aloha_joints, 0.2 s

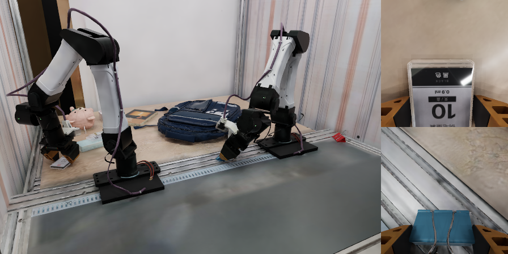R joints 116 86 30 -19 38 67, -11 -41 20, 47 45 -76, 68 -73 -1, 51. L joints 52 95 48 -42 13 86, 187 486 13, 17 -12 -98, -58 -82 0, 50. Camera -761 425 457, 85 -38 -36, -41 -91 0
[0.903, 1.652, 0.836, -0.740, 0.218, 1.499, 0.54, 2.024, 1.506, 0.529, -0.332, 0.666, 1.172, 0.55]

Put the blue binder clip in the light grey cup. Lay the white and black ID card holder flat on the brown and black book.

[0.903, 1.623, 0.844, -0.778, 0.210, 1.499, 0.42, 2.029, 1.488, 0.541, -0.391, 0.656, 1.170, 0.42]
